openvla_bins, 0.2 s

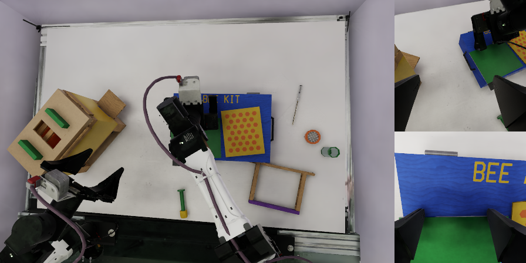R -6 -51 803, 10 -48 87, 99 -3 -13, 90. L -241 77 644, 47 -85 24, 87 40 -28, 101. Camera 896, -13 -5 -99

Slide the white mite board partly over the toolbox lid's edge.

128 132 127 128 128 128 225 128 128 128 128 128 128 254
